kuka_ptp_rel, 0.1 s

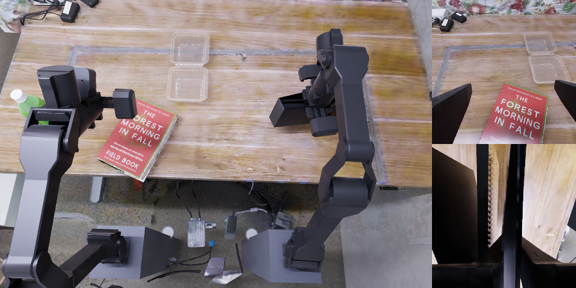R joints -3 110 109 -85 3 80, 370 -274 168, 6 -5 -100, -99 -13 -5, 5. L joints -1 69 74 -45 1 -1, 350 246 276, 77 -2 -64, -1 -100 3, 86. Camera 3 -24 882, 35 1 -94, 2 -100 0

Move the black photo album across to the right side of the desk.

R: PTP_REL {A1 -3.92, A2 2.13, A3 3.21, A4 -0.98, A5 -0.08, A6 -2.10}
R: GRIP(0.0)
